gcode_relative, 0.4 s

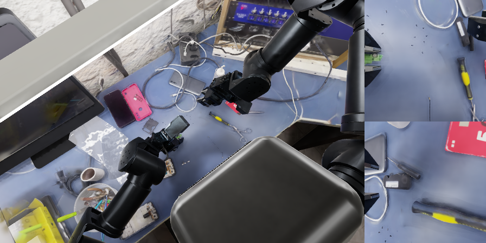R 380 -227 53, 40 21 -89, -47 88 0, 33. L 307 -47 18, 2 -52 -85, -100 -3 0, 20. Camera 162 33 853, 22 -15 -96, -58 -82 0

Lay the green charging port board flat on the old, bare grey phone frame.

T1 G91 G1 X0.0 Y0.0 Z0.0 A0.0 B0.0 C0.0 S33.4
T2 G91 G1 X-0.5 Y0.9 Z8.5 A-0.2 B0.0 C0.0 S0.0
